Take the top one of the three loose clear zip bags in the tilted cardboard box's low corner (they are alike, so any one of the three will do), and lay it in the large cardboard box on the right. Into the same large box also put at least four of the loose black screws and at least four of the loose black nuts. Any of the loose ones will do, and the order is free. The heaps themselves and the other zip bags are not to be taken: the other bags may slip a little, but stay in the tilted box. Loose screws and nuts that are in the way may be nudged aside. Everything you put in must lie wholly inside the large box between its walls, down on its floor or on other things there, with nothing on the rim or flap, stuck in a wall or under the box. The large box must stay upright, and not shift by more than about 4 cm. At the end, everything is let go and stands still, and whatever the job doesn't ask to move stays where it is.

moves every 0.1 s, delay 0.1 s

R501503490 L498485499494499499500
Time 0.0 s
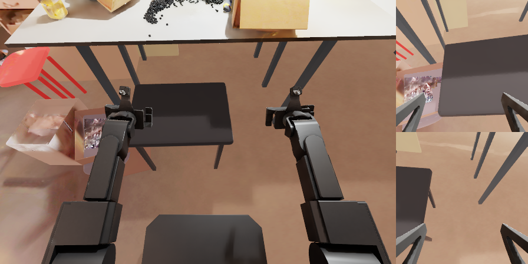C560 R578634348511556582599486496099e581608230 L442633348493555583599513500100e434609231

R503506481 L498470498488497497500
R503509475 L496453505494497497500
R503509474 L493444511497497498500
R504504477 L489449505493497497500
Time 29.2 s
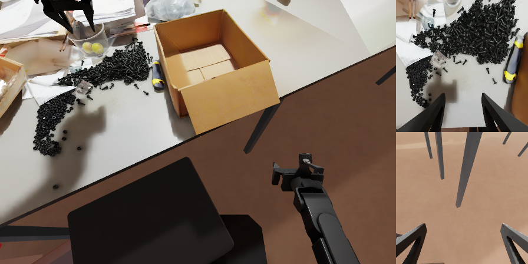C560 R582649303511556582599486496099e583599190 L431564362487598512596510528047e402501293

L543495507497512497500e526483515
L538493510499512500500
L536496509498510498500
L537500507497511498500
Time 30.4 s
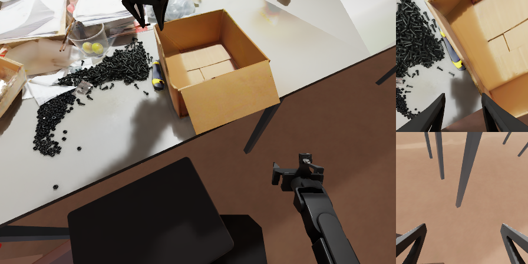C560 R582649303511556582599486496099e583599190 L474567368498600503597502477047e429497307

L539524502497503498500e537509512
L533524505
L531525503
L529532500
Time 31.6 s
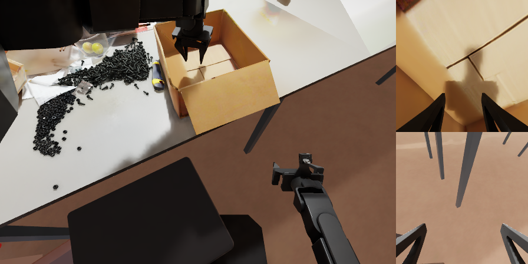C560 R582649303511556582599486496099e583599190 L499595371501600500597500474047e454515315

L508519497
L508519496
L508515497
L507513497
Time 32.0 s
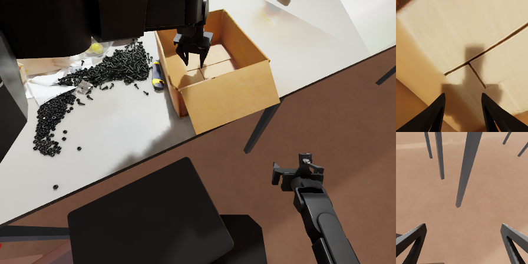C560 R582649303511556582599486496099e583599190 L499600371500600500597500474047e456518315

L508513497
L509514496
L509514496
L508511496499500500530
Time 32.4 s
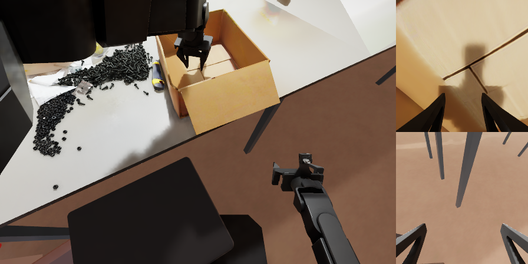C560 R582649303511556582599486496099e583599190 L499603371500600501597500474047e457520315

L507507497499500500530
L507505497499501500516
L507506497
L508505497
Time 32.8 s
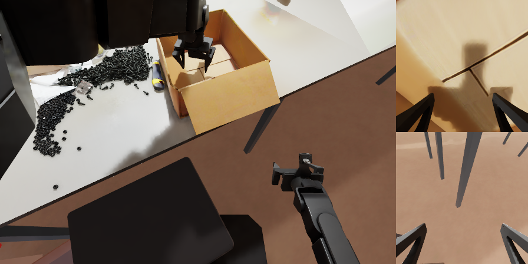C560 R582649303511556582599486496099e583599190 L499604371500600501597500474076e458521315

L508506496
L506505496
L502503498
hold
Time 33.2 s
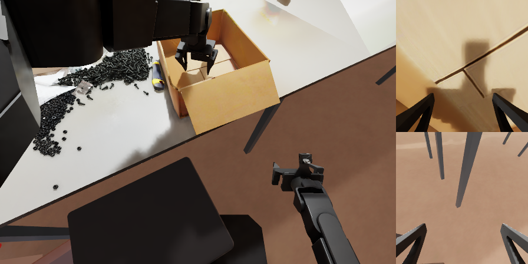C560 R582649303511556582599486496099e583599190 L501605370500600500596499474076e459522315

hold
hold
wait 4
L497475499
L495451499
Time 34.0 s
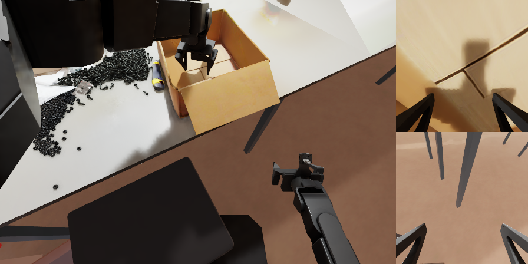C560 R582649303511556582599486496099e583599190 L501605369499600498597500475076e457519315

L488432501502498499500
L474426505504492499500
L470445500502491498460
L474462495501492499460
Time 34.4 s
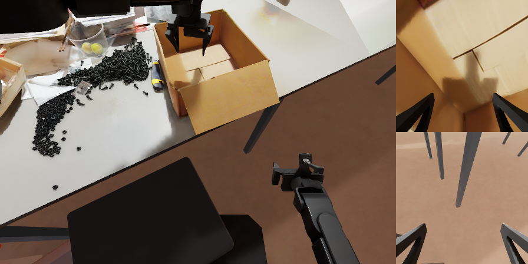C560 R582649303511556582599486496099e583599190 L493582370499600500599501484060e449507314

L473473492500492499468
L471475492501492498488
L465476495502491498500
L465479495501491499500
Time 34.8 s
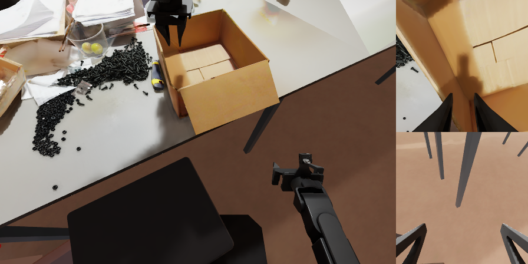C560 R582649303511556582599486496099e583599190 L484577367499600499600501496027e440502312

L466487494501491499500
L466491494501492499500
L464496493501491498500
L464499494501491498500
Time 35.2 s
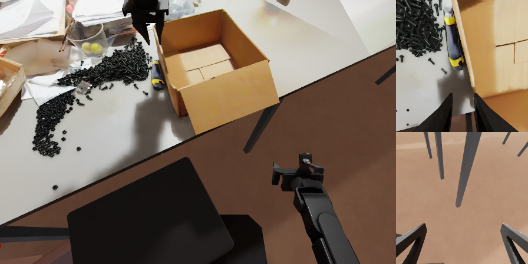C560 R582649303511556582599486496099e583599190 L468576365498600500599502511027e428501308

L468506492500491498500
L470512492500491499500e472515490
L473522490499491498500e474523492
L475529489498490497500
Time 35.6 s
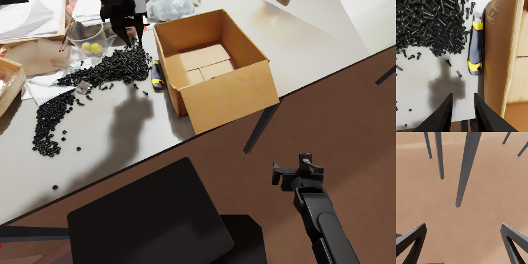C560 R582649303511556582599486496099e583599190 L456580363498600501597501525027e419505305

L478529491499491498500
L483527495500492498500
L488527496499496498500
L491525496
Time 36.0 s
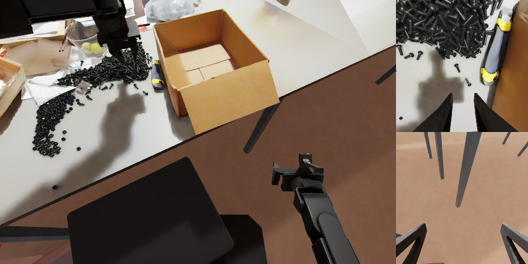C560 R582649303511556582599486496099e583599190 L451593361499600500595501532027e415514304

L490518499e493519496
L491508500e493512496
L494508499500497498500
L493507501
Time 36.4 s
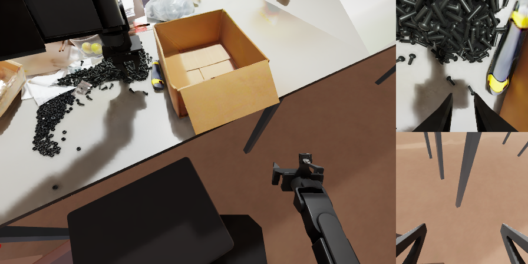C560 R582649303511556582599486496099e583599190 L450599360499600500595501532027e414519304

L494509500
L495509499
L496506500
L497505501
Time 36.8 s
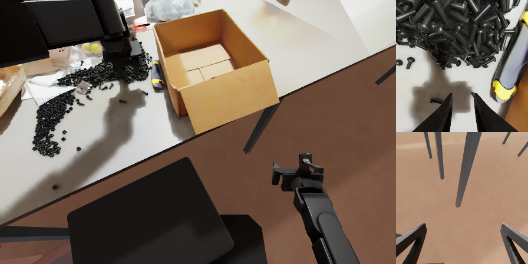C560 R582649303511556582599486496099e583599190 L449603360499600500594501533027e414522304

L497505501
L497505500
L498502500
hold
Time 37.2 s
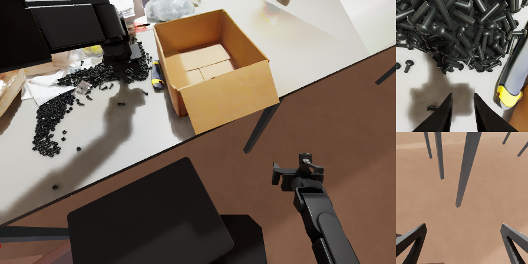C560 R582649303511556582599486496099e583599190 L448605360499600500594501533027e414523303

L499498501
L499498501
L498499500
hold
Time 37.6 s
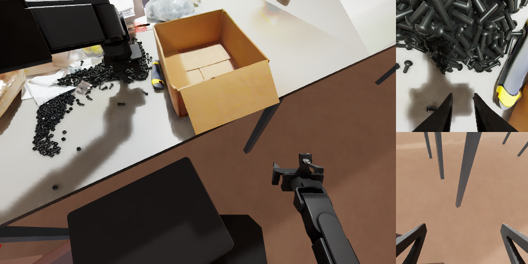C560 R582649303511556582599486496099e583599190 L448605360499600501594500534027e414523303

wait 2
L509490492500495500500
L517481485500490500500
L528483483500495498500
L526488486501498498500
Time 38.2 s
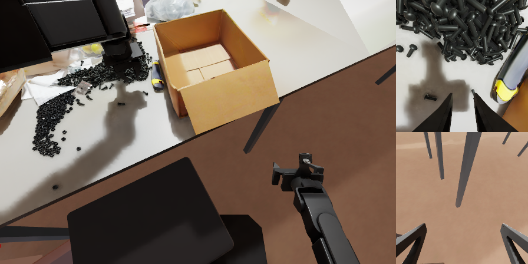C560 R582649303511556582599486496099e583599190 L450602357498600500589502545027e414524303

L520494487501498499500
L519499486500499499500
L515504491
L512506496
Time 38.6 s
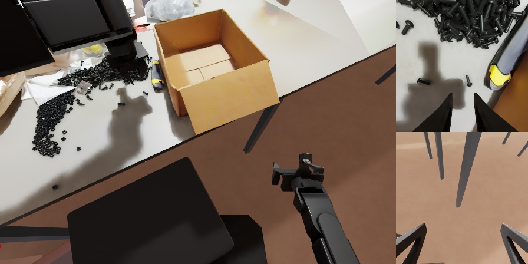C560 R582649303511556582599486496099e583599190 L455600353499600501586501551027e413526303

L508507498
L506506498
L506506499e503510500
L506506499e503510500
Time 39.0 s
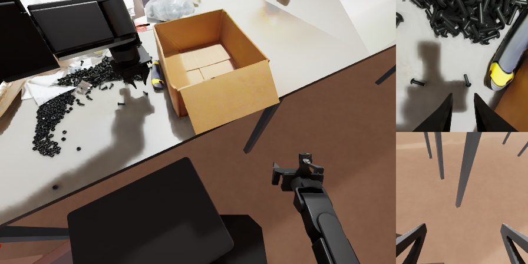C560 R582649303511556582599486496099e583599190 L455603353498600501587501549027e413529302

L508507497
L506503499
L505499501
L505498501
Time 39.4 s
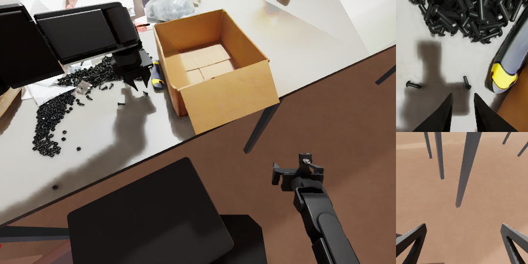C560 R582649303511556582599486496099e583599190 L457605352499600500587500549027e414531302

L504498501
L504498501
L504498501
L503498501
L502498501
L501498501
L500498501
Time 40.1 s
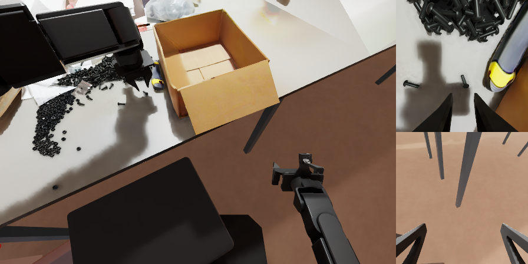C560 R582649303511556582599486496099e583599190 L458605352500600500587500548027e414531302

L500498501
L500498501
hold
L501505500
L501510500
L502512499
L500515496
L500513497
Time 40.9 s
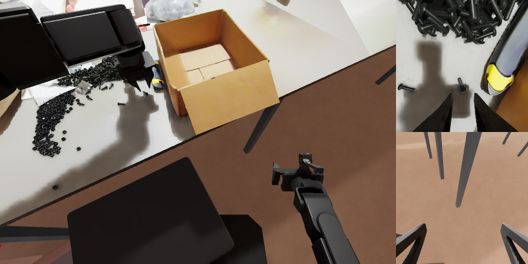C560 R582649303511556582599486496099e583599190 L458608352500600501588500548027e415532303

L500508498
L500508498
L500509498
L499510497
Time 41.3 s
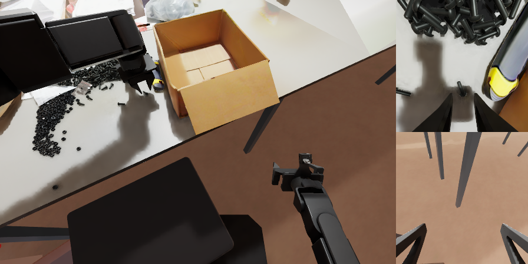C560 R582649303511556582599486496099e583599190 L458610352500600501587500549027e415534303

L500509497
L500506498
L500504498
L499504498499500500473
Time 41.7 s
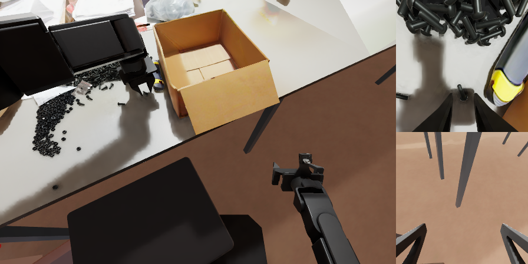C560 R582649303511556582599486496099e583599190 L458611352500600501587500549027e416535302

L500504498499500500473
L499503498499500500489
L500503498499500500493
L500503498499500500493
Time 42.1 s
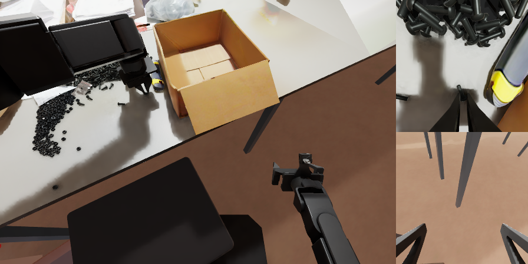C560 R582649303511556582599486496099e583599190 L458611352500600501587499549008e416535303

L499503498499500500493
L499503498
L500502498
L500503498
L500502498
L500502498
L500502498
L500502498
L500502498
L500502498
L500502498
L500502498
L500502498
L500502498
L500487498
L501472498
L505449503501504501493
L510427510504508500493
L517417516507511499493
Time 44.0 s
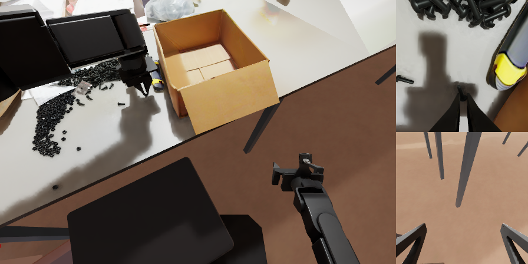C560 R582649303511556582599486496099e583599190 L461601350499600495589503545008e417527304

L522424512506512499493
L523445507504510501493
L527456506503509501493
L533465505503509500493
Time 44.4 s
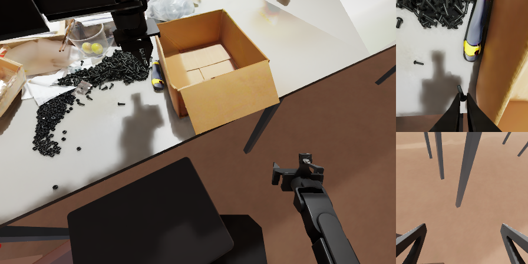C560 R582649303511556582599486496099e583599190 L469582352500600497594501534008e421512307

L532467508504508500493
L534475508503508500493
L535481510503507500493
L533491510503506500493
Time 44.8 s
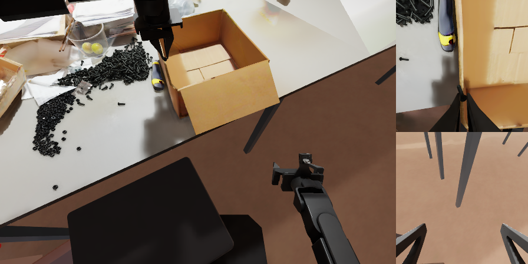C560 R582649303511556582599486496099e583599190 L484577353500600497598500522008e431508310

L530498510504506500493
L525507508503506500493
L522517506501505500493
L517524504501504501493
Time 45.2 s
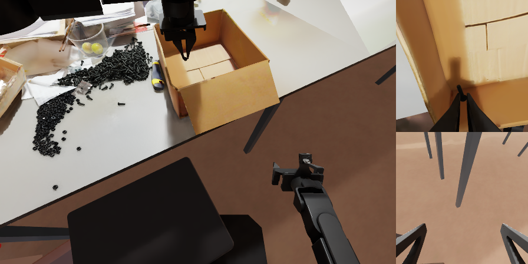C560 R582649303511556582599486496099e583599190 L495581355501600499599499514008e440510313

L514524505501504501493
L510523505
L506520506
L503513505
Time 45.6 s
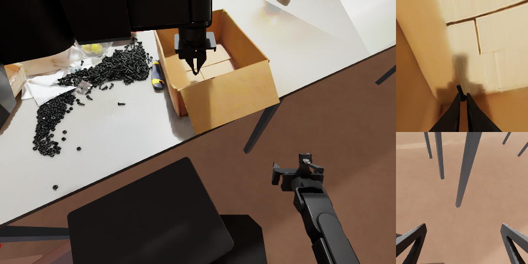C560 R582649303511556582599486496099e583599190 L501595355500600499600500509008e447519314

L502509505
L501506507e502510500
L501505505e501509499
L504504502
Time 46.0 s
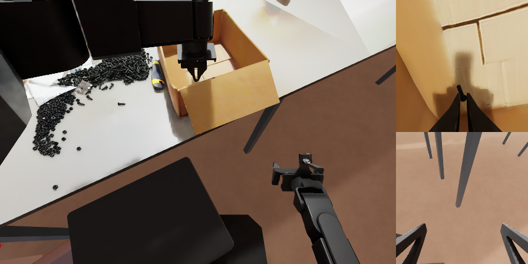C560 R582649303511556582599486496099e583599190 L501602355499600499600502509008e449525314

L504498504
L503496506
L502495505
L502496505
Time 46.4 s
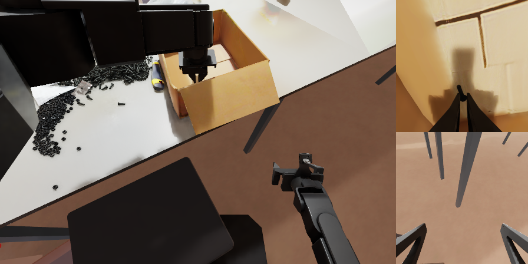C560 R582649303511556582599486496099e583599190 L501605355499600499600501509008e449528314

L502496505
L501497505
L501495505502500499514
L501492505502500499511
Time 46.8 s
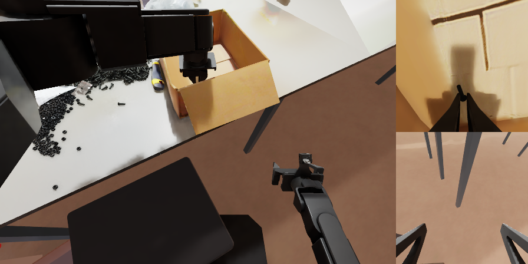C560 R582649303511556582599486496099e583599190 L501607355499600499600501509009e450529314

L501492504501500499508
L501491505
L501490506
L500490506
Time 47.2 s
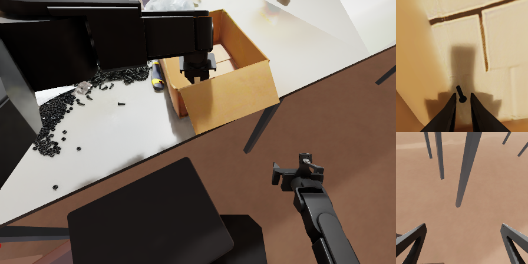C560 R582649303511556582599486496099e583599190 L502607355500600499600501508018e450529314

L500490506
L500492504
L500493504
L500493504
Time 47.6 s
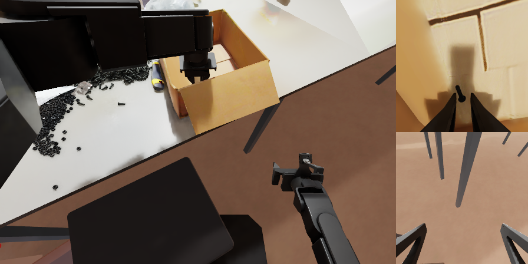C560 R582649303511556582599486496099e583599190 L502607355500600499600500508018e449529314

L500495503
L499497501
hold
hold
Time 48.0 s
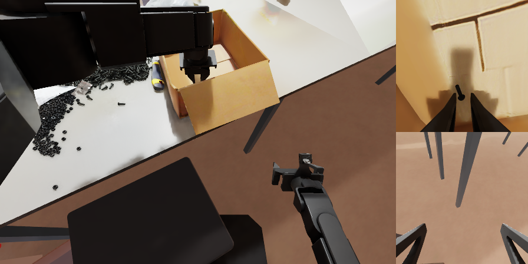C560 R582649303511556582599486496099e583599190 L502606356500600500600500509018e449526314

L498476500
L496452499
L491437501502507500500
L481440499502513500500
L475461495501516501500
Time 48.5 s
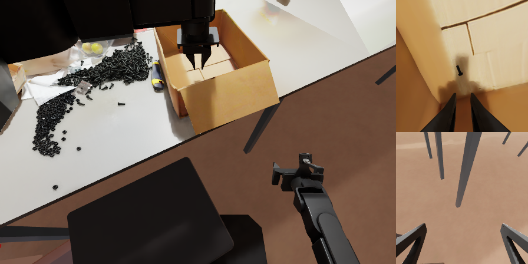C560 R582649303511556582599486496099e583599190 L500583356502600500600498500018e444514314

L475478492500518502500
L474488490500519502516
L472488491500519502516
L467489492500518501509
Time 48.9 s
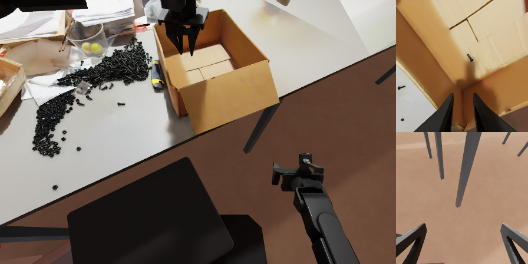C560 R582649303511556582599486496099e583599190 L492574354501600500596499471033e433504310

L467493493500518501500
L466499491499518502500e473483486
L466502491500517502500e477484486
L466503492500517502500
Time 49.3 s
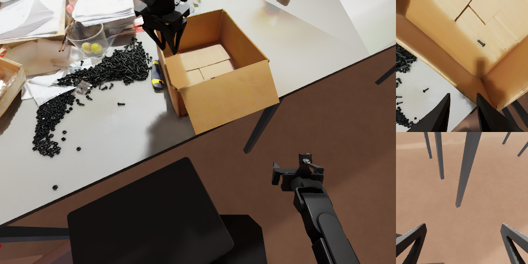C560 R582649303511556582599486496099e583599190 L482572352501600500585499448034e423499306

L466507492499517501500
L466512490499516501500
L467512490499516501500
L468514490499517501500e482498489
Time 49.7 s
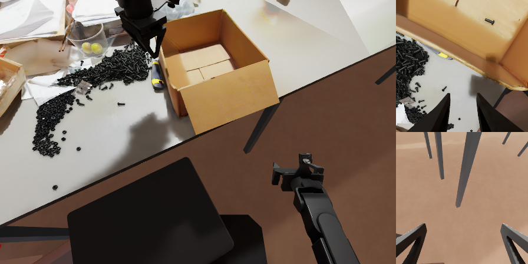C560 R582649303511556582599486496099e583599190 L469573349501600501565500424034e414497300

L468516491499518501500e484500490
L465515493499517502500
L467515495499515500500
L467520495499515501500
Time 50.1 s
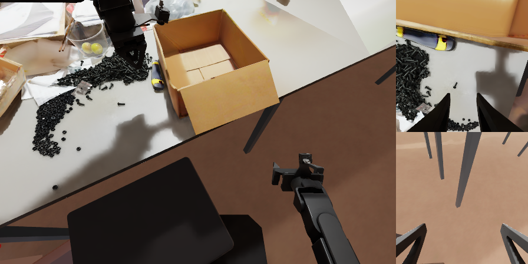C560 R582649303511556582599486496099e583599190 L461577346501600501541501409034e408497297

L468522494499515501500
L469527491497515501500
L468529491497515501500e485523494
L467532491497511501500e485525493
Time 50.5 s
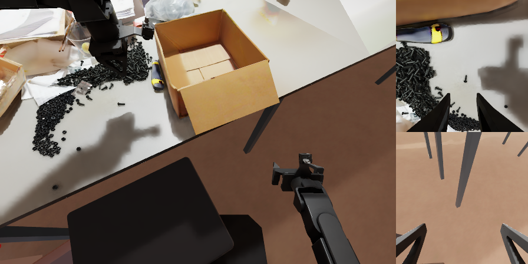C560 R582649303511556582599486496099e583599190 L449584344498600503509503400034e403501294

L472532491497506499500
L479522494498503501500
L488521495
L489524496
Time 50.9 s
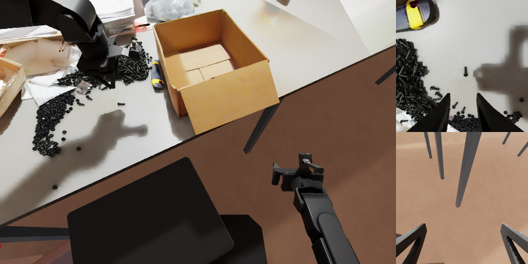C560 R582649303511556582599486496099e583599190 L442591343499600503501503400034e400506293

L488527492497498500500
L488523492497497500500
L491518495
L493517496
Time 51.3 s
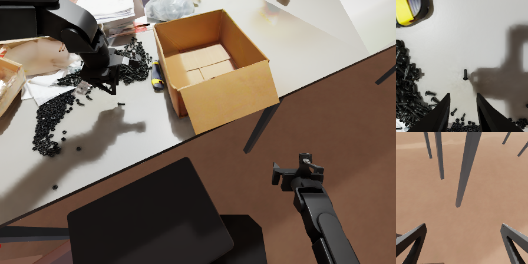C560 R582649303511556582599486496099e583599190 L440597342500600501502501400034e400509293

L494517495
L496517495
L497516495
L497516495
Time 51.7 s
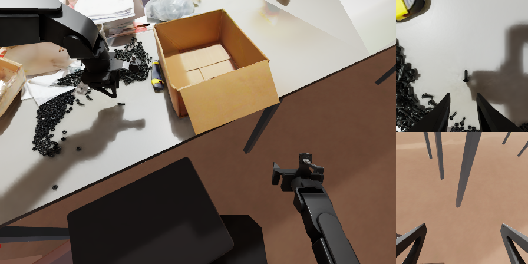C560 R582649303511556582599486496099e583599190 L439601342500600501503501400034e400511293

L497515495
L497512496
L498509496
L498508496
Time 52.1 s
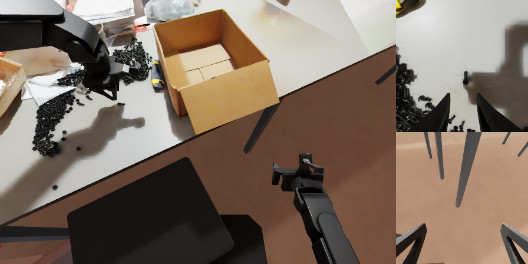C560 R582649303511556582599486496099e583599190 L438603342500600501504501400034e400512293

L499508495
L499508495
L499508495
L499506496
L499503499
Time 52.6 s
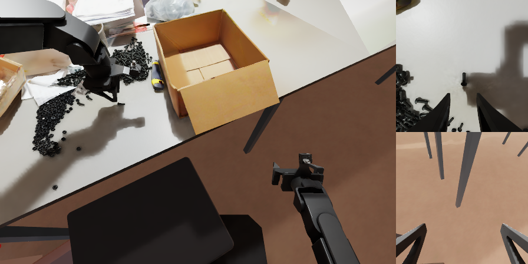C560 R582649303511556582599486496099e583599190 L438604341500600500504500400034e400513293

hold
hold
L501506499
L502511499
